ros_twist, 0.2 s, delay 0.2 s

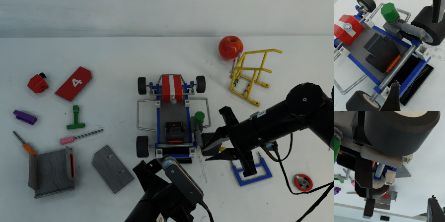R 331 -73 138, -7 67 -74, -95 -26 -15, 19. L 287 2 137, 74 -36 -57, -64 -65 -42, 70. Camera 97 23 684, 53 0 -85, -1 -100 0

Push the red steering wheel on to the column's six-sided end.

right_twist: {linear: {x: -0.072, y: -0.056, z: -0.046}, angular: {x: -0.28, y: -0.23, z: 0.60}}
right_gripper: {position: 0.019}
left_twist: {linear: {x: -0.007, y: -0.007, z: 0.010}, angular: {x: -0.14, y: 0.15, z: -0.11}}
left_gripper: {position: 0.070}
